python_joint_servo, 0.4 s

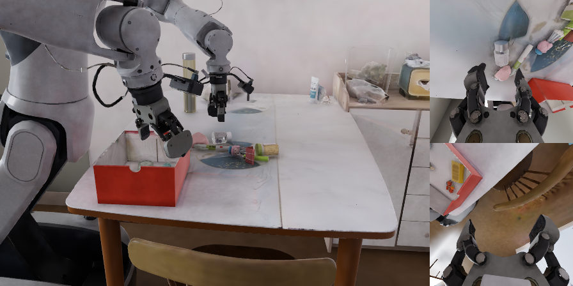R joints 5 -6 -11 -108 -12 -23 61, 373 -366 203, 17 20 -97, 76 -64 0, 119. L joints 20 -48 -4 -85 -21 55 -47, 423 212 93, 3 -7 -100, 35 -94 8, 57. Camera 562 -1132 512, -11 93 -36, 99 11 0
right.servo_j([0.092, -0.112, -0.193, -1.878, -0.217, -0.404, 1.059])
right.gripper.move(0.119)
left.servo_j([0.351, -0.830, -0.073, -1.483, -0.360, 0.960, -0.813])
left.gripper.move(0.057)

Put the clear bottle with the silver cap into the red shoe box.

right.gripper.move(0.121)
left.servo_j([0.350, -0.844, -0.046, -1.449, -0.413, 0.932, -0.764])
left.gripper.move(0.058)
